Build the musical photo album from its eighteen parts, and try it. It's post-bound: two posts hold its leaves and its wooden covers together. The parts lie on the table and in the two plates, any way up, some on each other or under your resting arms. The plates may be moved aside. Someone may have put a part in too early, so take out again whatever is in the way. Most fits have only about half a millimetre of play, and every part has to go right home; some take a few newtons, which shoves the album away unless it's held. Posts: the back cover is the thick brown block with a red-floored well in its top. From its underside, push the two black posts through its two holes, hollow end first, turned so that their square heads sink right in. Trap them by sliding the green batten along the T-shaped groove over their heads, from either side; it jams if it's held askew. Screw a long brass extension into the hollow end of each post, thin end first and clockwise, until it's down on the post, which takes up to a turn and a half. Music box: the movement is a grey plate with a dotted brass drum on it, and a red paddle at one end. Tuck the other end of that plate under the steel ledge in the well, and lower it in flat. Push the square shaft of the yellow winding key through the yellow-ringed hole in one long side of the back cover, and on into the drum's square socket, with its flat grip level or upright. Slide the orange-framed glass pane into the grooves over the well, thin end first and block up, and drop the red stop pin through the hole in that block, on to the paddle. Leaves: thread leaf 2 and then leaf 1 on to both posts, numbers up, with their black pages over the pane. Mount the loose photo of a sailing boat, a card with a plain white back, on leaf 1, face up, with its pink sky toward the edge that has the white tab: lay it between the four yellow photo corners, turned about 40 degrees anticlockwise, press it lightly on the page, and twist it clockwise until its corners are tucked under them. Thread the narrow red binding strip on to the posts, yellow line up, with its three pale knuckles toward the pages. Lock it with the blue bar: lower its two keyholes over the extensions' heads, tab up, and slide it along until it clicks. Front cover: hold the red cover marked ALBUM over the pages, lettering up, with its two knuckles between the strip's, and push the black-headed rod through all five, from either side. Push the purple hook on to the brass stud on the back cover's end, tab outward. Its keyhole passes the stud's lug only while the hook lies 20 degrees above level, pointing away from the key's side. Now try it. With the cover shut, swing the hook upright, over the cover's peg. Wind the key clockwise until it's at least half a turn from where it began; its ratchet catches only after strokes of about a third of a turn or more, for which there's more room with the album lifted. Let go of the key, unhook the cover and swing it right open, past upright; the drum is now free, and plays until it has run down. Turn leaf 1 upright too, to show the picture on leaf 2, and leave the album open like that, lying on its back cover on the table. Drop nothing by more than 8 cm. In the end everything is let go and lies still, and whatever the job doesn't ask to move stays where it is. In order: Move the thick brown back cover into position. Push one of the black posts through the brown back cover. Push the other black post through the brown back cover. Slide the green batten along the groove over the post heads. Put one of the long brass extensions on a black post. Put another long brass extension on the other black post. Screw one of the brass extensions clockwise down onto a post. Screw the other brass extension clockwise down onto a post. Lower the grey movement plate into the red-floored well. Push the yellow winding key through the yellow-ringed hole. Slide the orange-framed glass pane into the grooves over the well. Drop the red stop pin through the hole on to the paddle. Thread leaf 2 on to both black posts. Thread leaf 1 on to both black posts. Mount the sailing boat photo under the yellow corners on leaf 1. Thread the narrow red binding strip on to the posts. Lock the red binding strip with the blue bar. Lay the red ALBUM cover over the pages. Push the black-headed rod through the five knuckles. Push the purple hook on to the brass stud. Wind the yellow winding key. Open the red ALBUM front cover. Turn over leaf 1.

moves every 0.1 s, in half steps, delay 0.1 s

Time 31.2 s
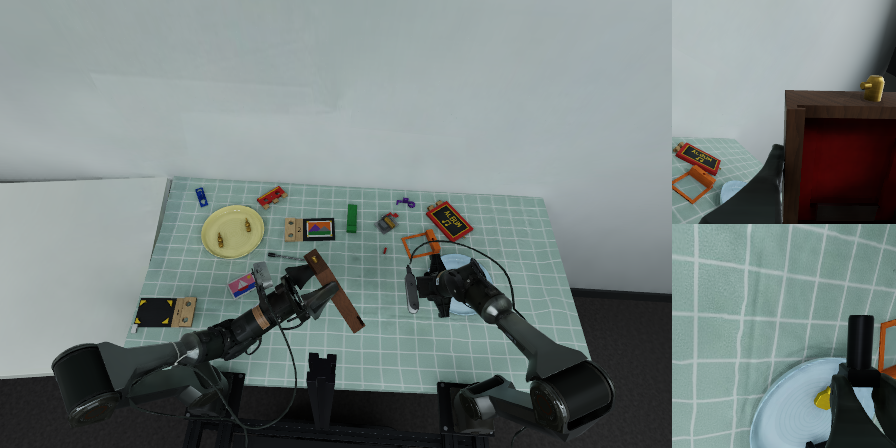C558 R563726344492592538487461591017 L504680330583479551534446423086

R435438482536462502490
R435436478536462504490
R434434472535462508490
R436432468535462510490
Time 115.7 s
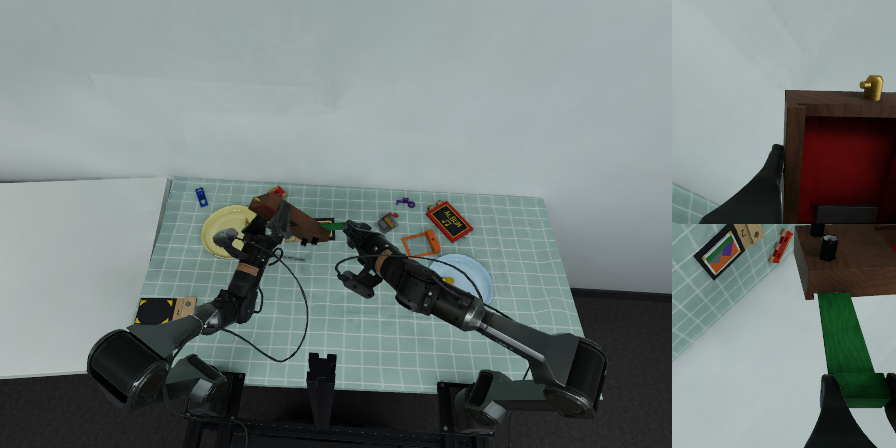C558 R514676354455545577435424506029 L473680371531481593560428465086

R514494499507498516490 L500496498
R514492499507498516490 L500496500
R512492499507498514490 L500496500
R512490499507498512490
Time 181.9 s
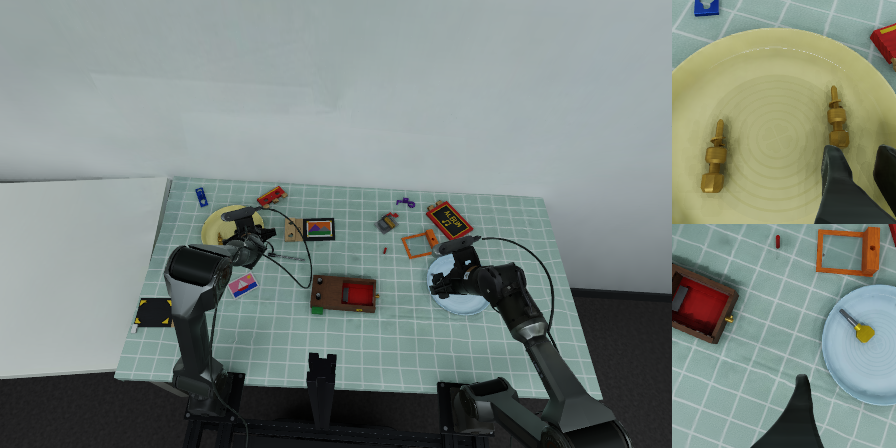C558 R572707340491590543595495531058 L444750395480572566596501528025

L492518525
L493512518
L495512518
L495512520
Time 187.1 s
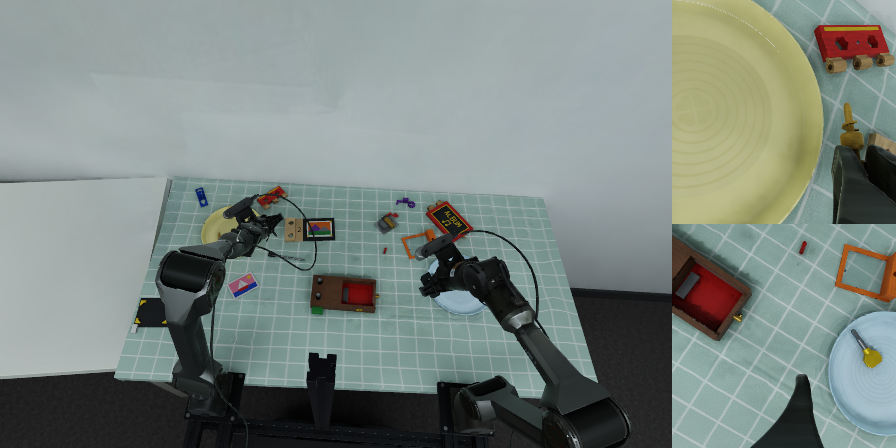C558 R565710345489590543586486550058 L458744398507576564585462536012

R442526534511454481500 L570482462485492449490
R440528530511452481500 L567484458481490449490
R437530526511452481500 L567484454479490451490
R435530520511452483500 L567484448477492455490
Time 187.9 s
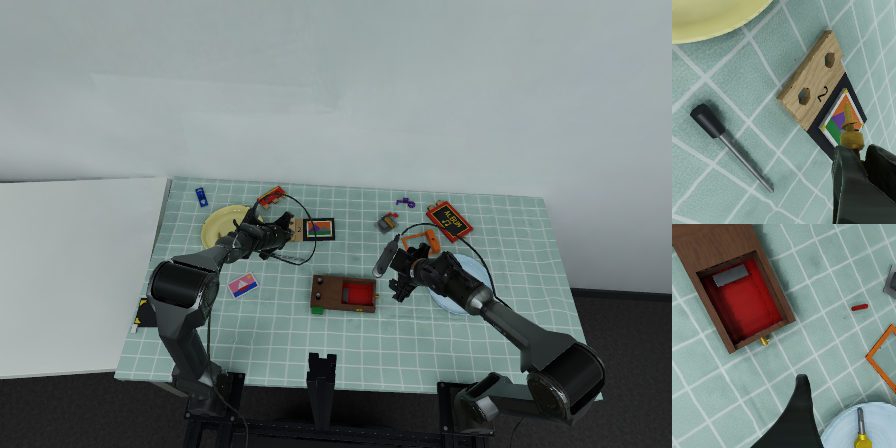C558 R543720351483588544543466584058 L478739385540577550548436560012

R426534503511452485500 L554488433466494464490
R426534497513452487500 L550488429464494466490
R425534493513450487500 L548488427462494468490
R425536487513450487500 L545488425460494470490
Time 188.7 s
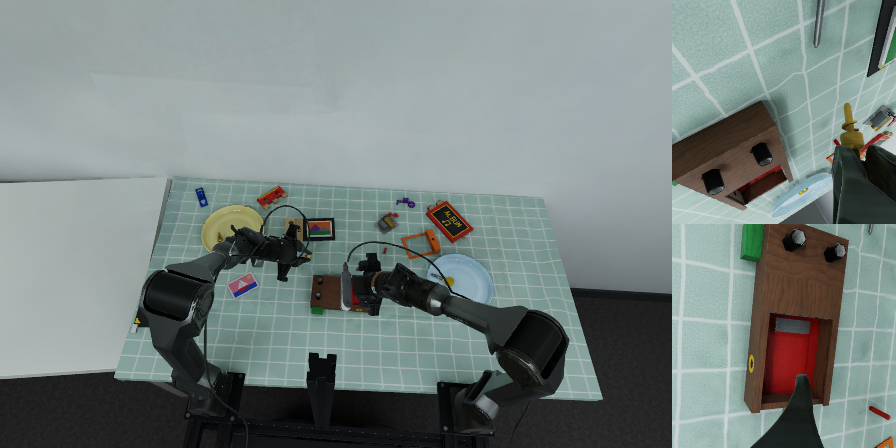C558 R521730346472586542494455589058 L491736366561575525521454586012

R449528481508466494500 L531488418453494481490
R463520486508474496500 L527488418453494483490
R471516490506482496500 L521488423455496487490
R480512493504488498500 L516490439467498490490
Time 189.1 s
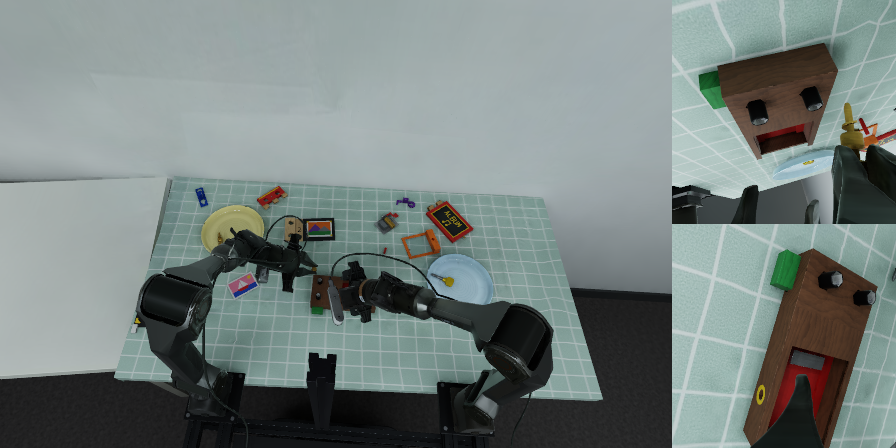C558 R514734343468586540477452585058 L495734355568573510512476596012

R486512495502490498500 L513492447471500492490
R488510497502492500500 L511494451476500494490
R488508497502494500500 L509494459480500495490
R488508497 L508496463482500495490
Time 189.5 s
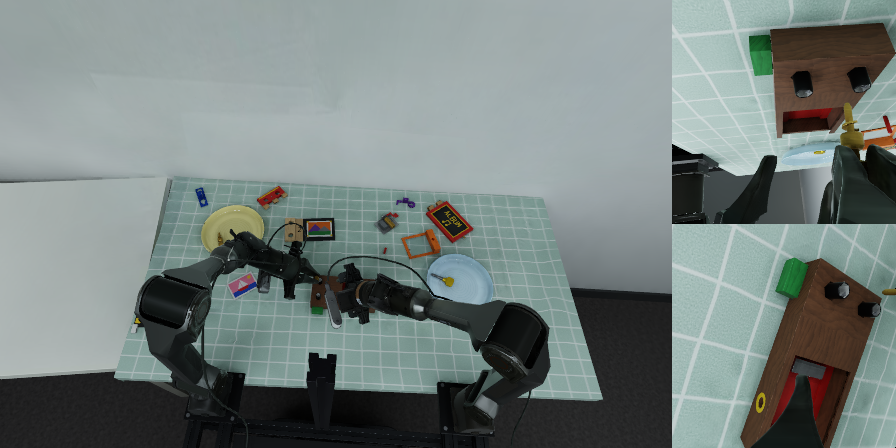C558 R512734342467586540473451583058 L497733348570571501508490599012

R490510497500494500500 L508500467486500497490
R492508499 L506500472490502497490
R492508499 L507506478492502497490
R494508498 L507508482494502496490
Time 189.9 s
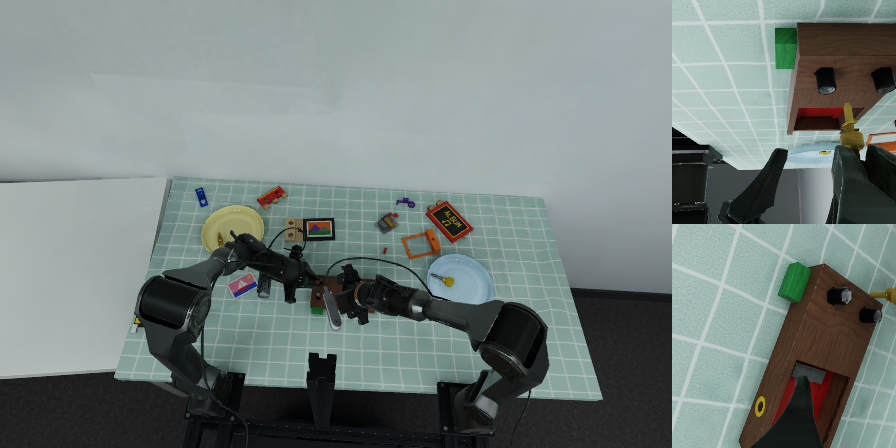C558 R511735342466585539471451582058 L497733345570571498507496600012

R494508498 L507508484
R494508498 L507510486
R494506498 L507510490
R494506498 L505510490
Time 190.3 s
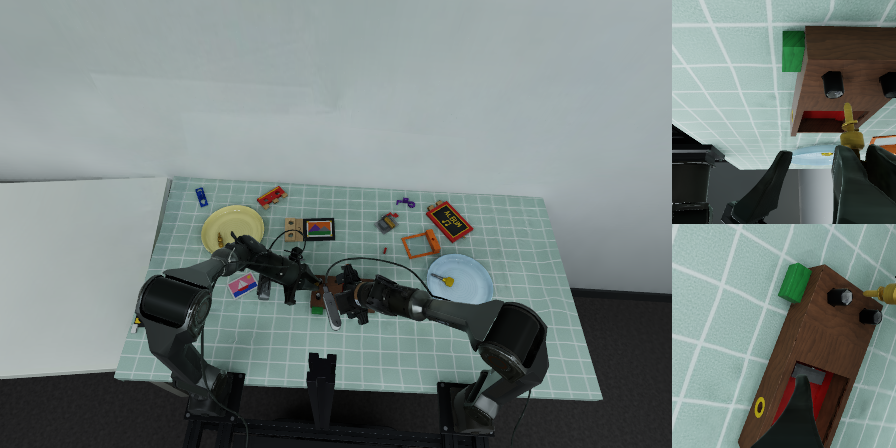C558 R511735342466585539471451582058 L497734344571571497507498600012

R494506498 L505508492
R496508498 L505506492
R496508498 L505504492
R496506498 L505504492
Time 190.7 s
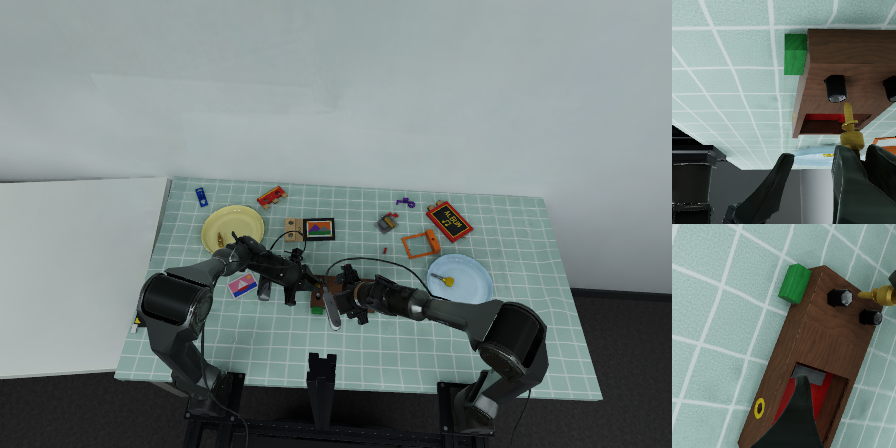C558 R511735342466585539471451582058 L497735344571570496508498600012

R496506498 L506504494
R498506498 L506504494
R498504498 L506504494
R498504498 L506502494
R498504498 L506502494
R498504498 L504502494
R498504498 L504502494
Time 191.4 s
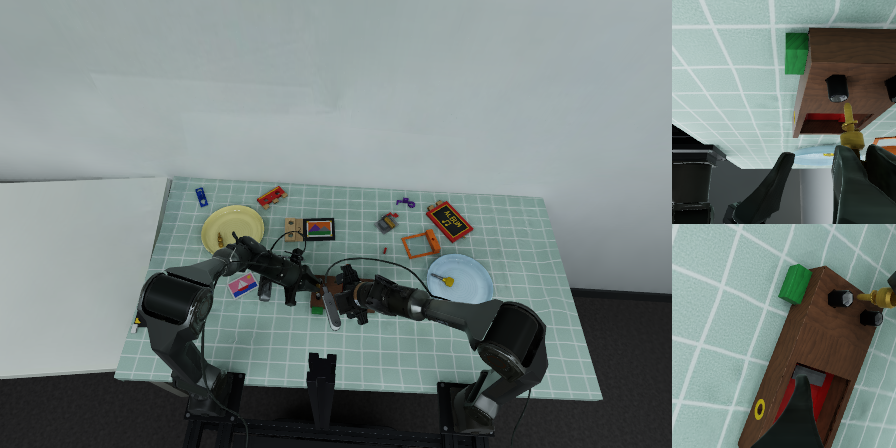C558 R511735342466585539471451582058 L497735344571570496508498600012

R498504498 L502502494
R498504498 L504502494
R500504498 L504502494
L504502494
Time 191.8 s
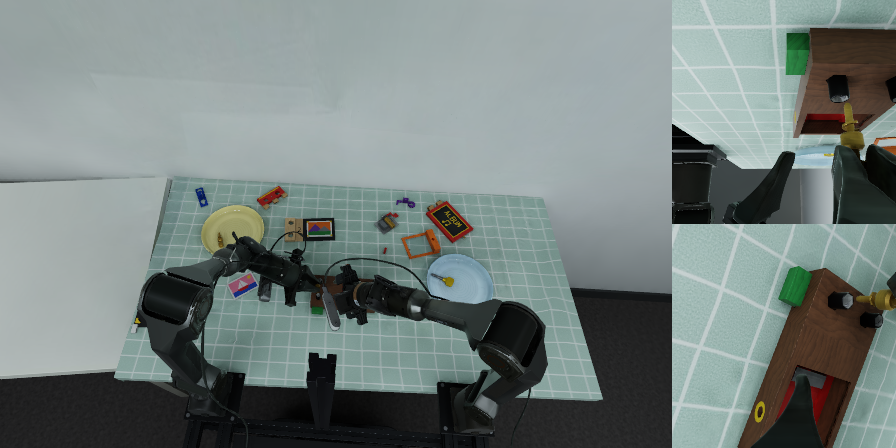C558 R510735342465585539471451582058 L497735344571570496508498600012

L502502496
L502502496
L502500496
L502502496
L502502496
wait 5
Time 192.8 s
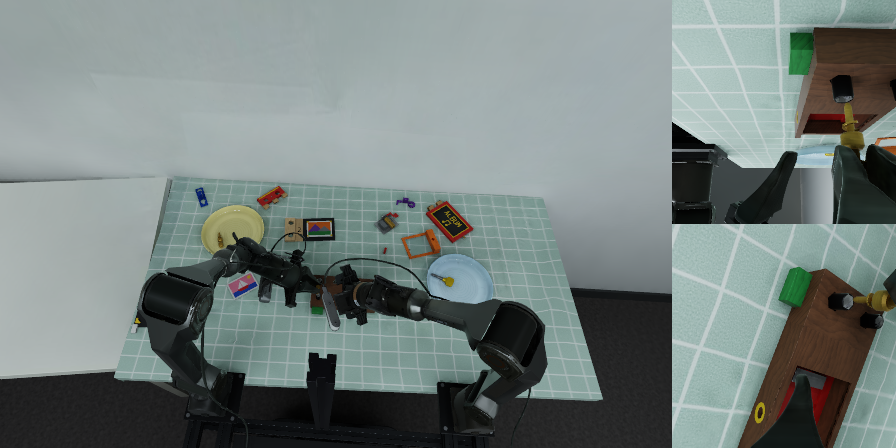C558 R510735342465585539471451582058 L498736343572570495508499600012

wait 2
L500500500
L502498498500500496490
hold
L502498496498500494490
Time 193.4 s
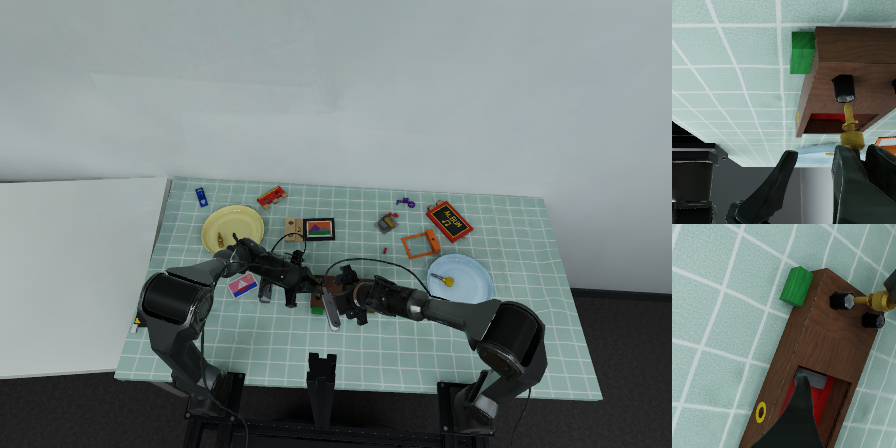C558 R510735342466585539471451582058 L498736343572569495508498600012

hold
hold
hold
L500496498
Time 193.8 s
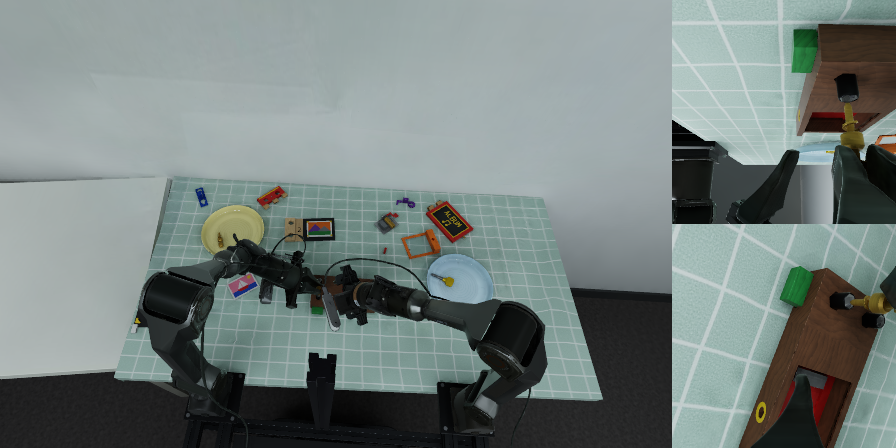C558 R510735342466585539471451582058 L498736343573568495508499600012

hold
hold
hold
hold
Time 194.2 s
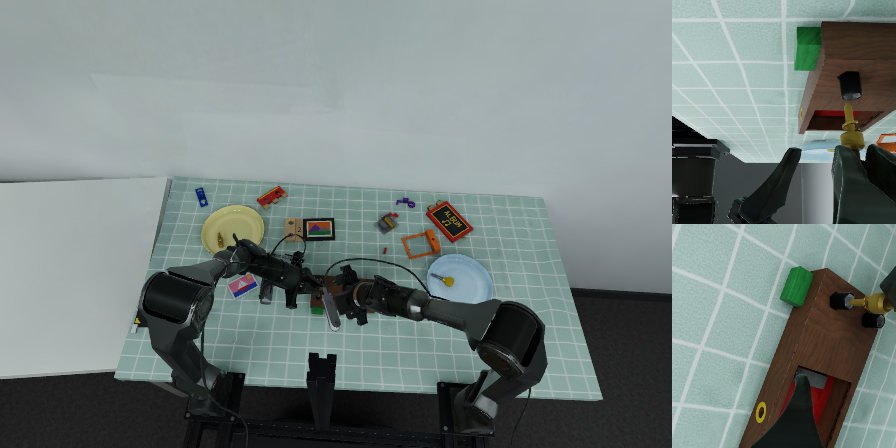C558 R510735342466585539471451582058 L498735342573568495508499600012

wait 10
L498502502
L498502504
L498502504502500498490
L498500504
hold
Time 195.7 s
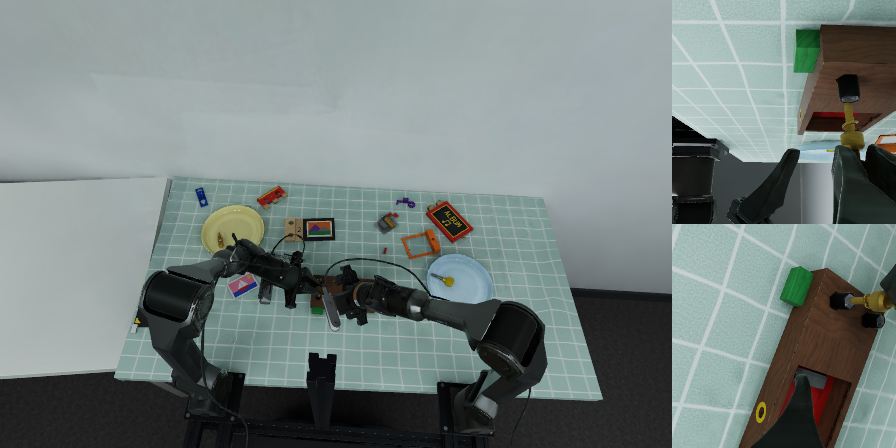C558 R510735342466585539471451582058 L498736343574567495508499600012

hold
hold
hold
L500506500
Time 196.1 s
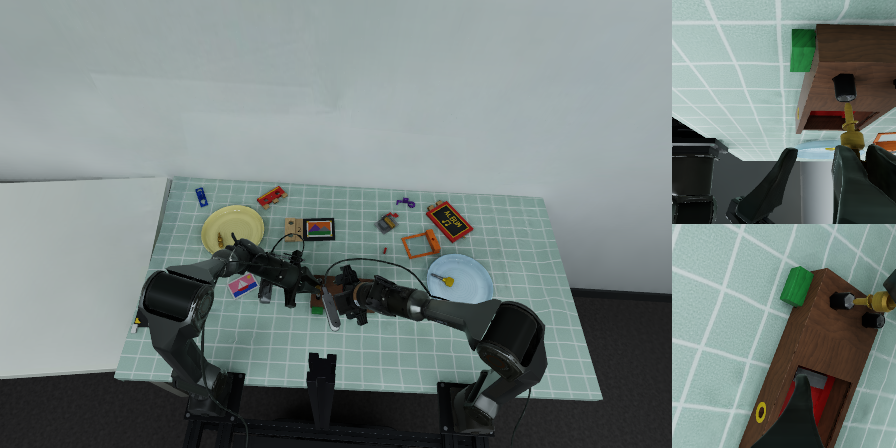C558 R510735342466585539471451582058 L498736343574567495508499600012

L500510500
L500512500
L498514500
L498512500
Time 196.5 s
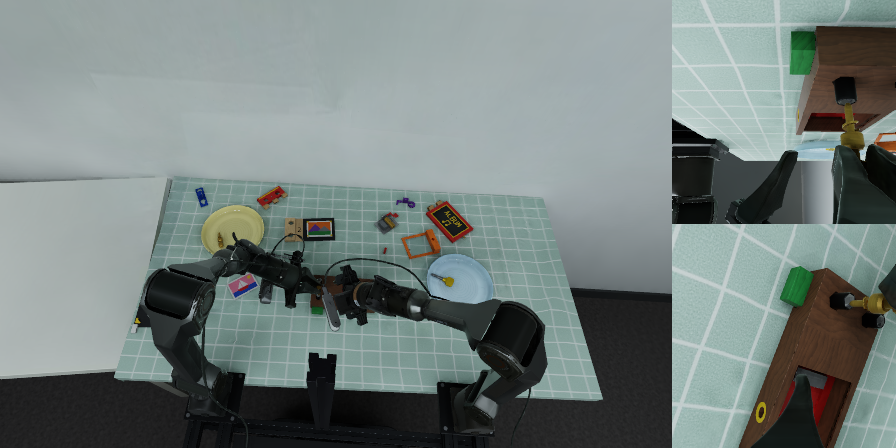C558 R510735342466585539471451582058 L498737343574566495508499600012

L498512500
L498510500
L496510500
L496508502
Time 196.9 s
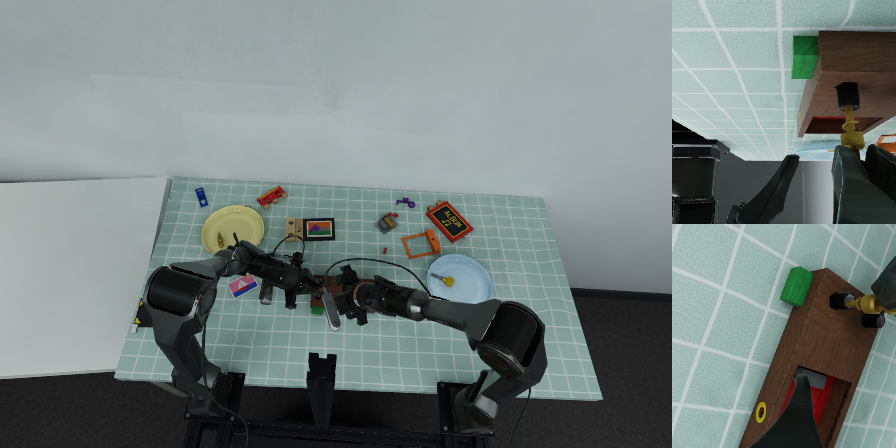C558 R510735342466585539471451582058 L498738343575566494509499600012

L496506502
L496506502
L496506502
L496506502
L496506502
L496506502
L496504502
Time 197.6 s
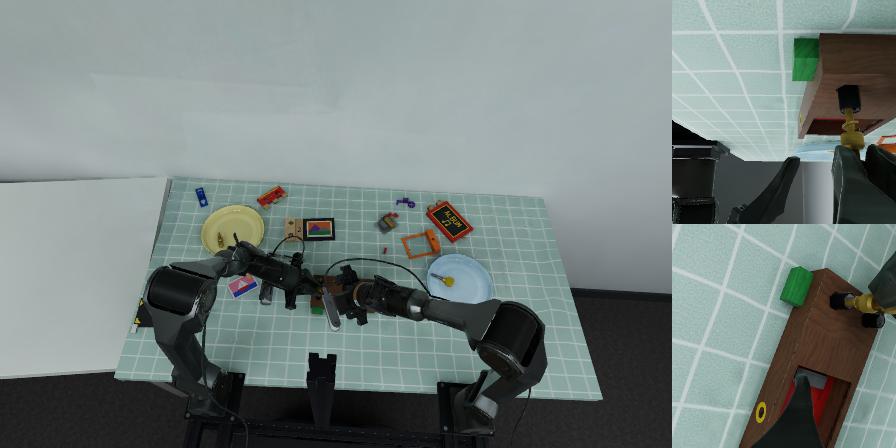C558 R510735342466585539471451582058 L498738343575566494508499600012

hold
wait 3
L500504500
L500508500500498502490
L502510500
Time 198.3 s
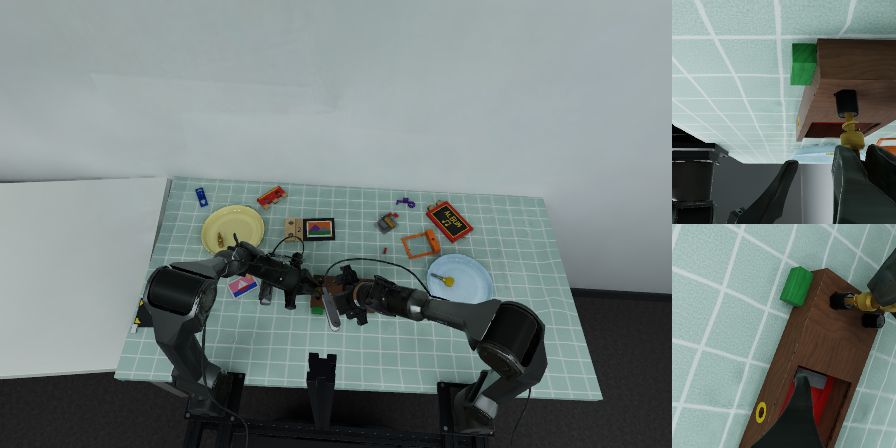C558 R510735342466585539471451582058 L498739343574567495508499600012

L502508500
L502506500
L502506498500502502490
L502504500
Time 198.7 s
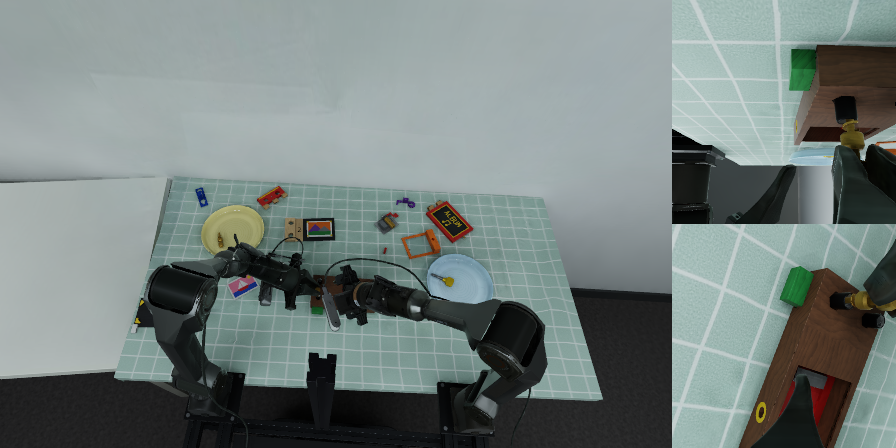C558 R510735342466585539471451582058 L497740343574567496506499600012

L502504500
L502504500
L502504500
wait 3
L500502500502502502514
L500502500502502502508
L500502500502502502505
hold
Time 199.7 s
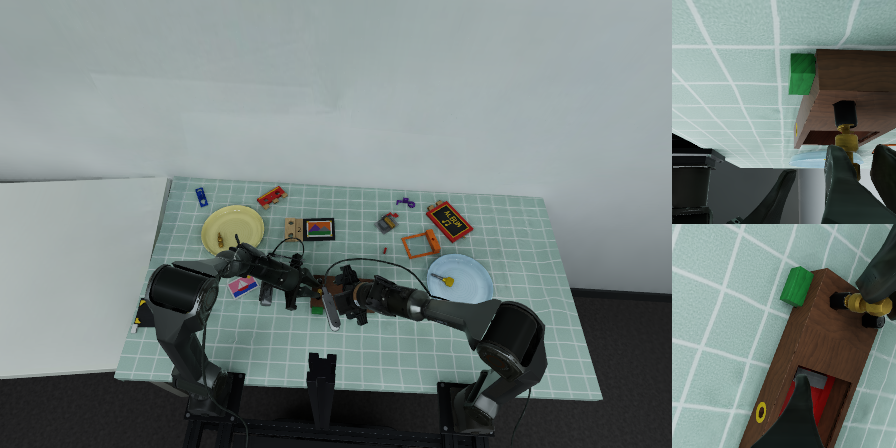C558 R510735342466585539471451582058 L498741344573568496507499600021

L502496498
L502496498
L500496498
L500496500
L500496500
L484480501
L468464502
L453456511508502501500
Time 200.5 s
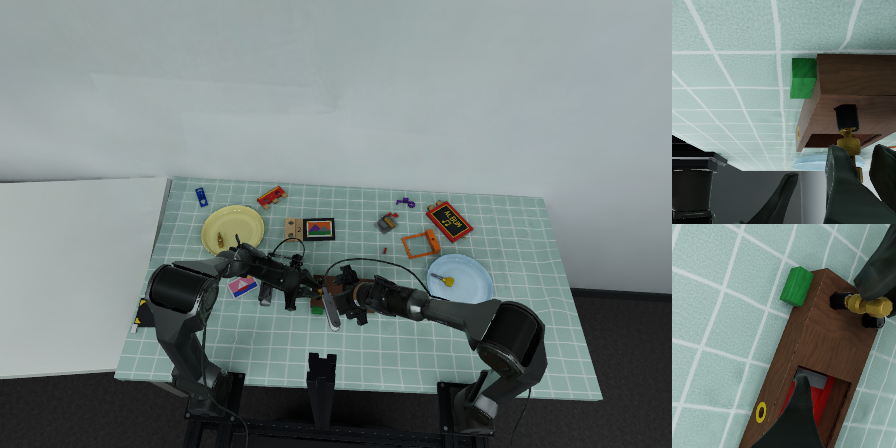C558 R510735342466585539471451582058 L496741343572569495508499600020

L447452521518504505500
L450464533531508510500
L456476541539510514500
L457486545543510517500
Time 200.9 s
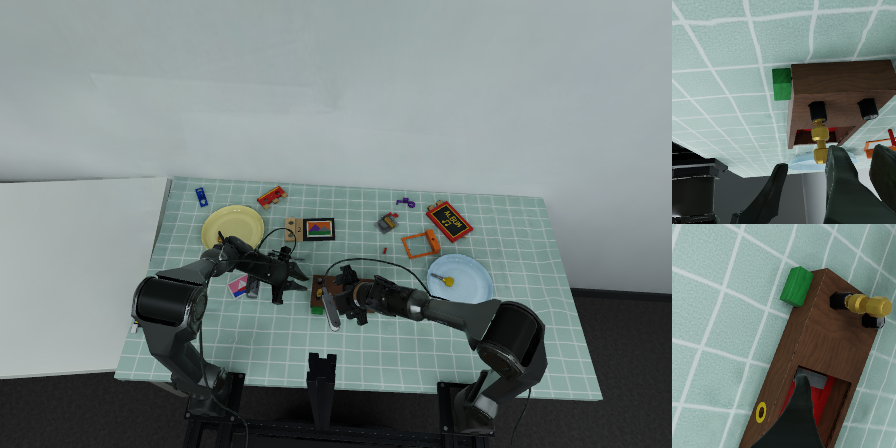C558 R510735342466585539471451582058 L489736347569572500511489599020

L455490551547510521500
L451490555548510523500
L449490555546510525500
L447490555544510527500
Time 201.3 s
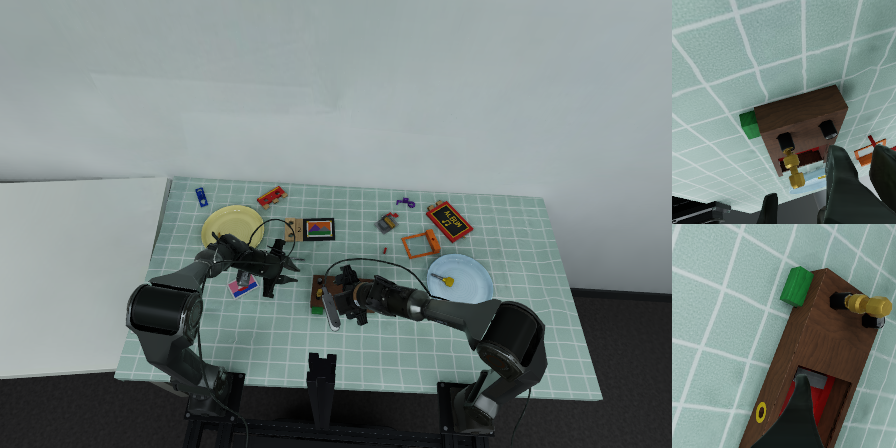C558 R510735342466585539471451582058 L482736354561578513519469593020

L445490556544510529500
L441490556544512531500
L439490554544512531500
L437492554542512533500
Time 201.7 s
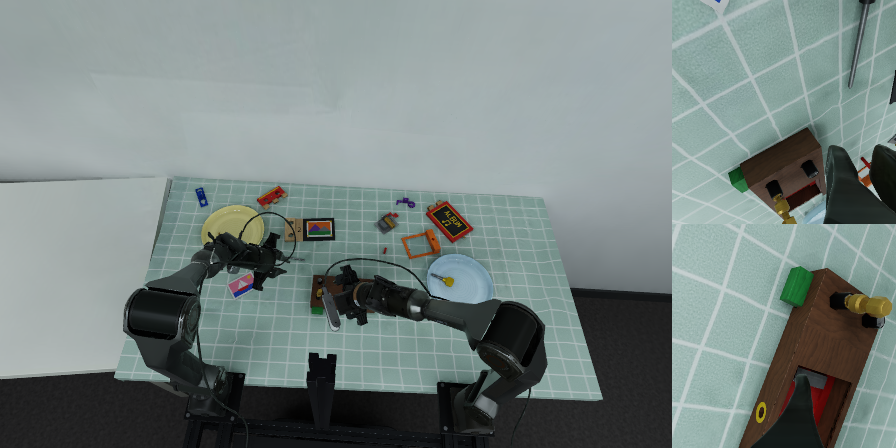C558 R510736342466585539471451582058 L473737362549583528533453582020

L435494550540512536500
L433496544536510538500
L430498540534510538500
L428500537531512540500
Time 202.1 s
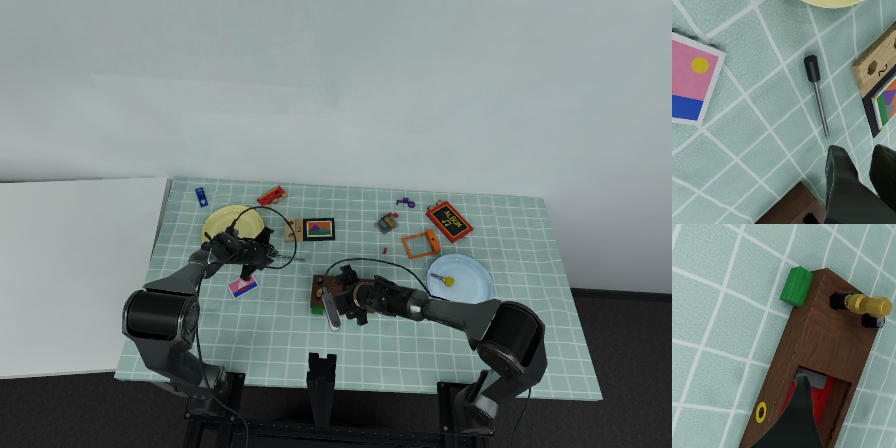C558 R510736342466585539471451582058 L464738370535584541548446569020

L428502535529512542500
L428504533527512542500
L428508529525514545500
L427514525523514545500
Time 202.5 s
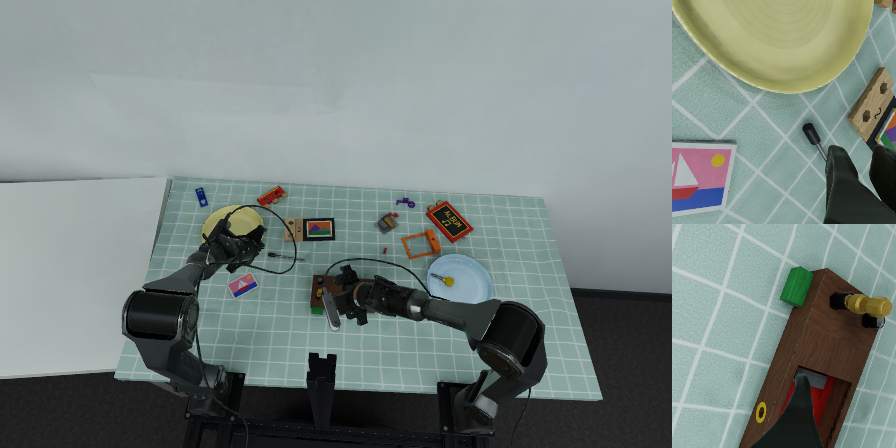C558 R510736342466585539471451582058 L455738375522583551563448558020

L427516523521514545500
L427516519517514547500
L427516517515512545500
L429516514513512545500
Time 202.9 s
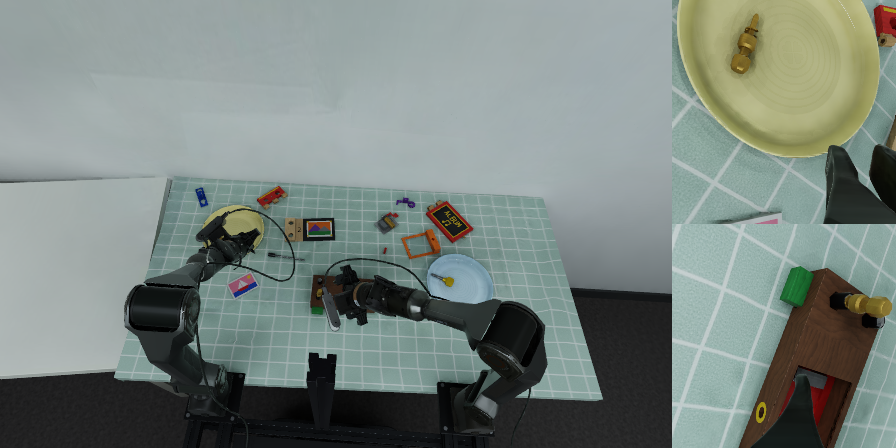C558 R510736342466585539471451582058 L444741379507581558579460546020

L433518510513514547500
L452512505510510533500
L458510503508510530500
L460510502506510528500
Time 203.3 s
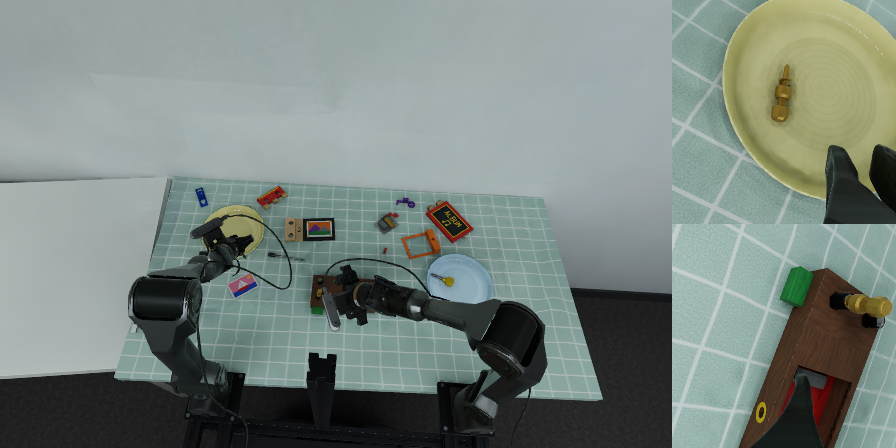C558 R510736342466585539471451582058 L436744381494577563590476538020

L460510500504510528500
L464510500504508526500
L470508498503506522500
L472506498503506520500
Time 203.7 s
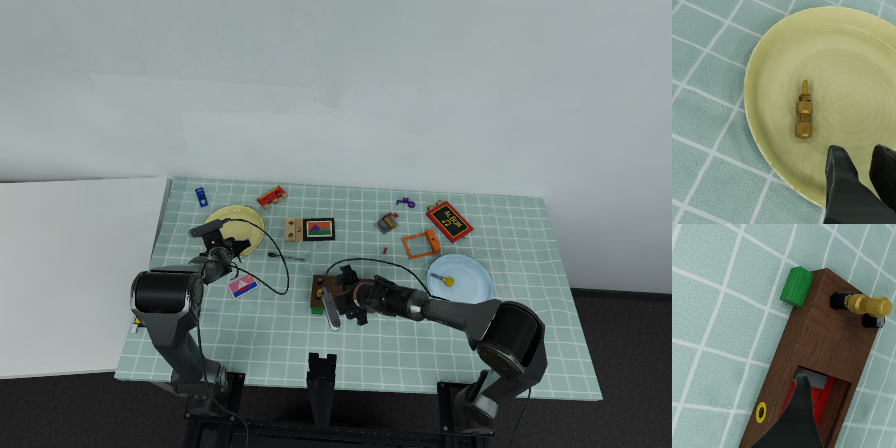C558 R510736342466585539471451582058 L431746381488575565594488532020

L474506496503506518500
L476504496503506516500
L480504497501504512500
L484502497501502510500
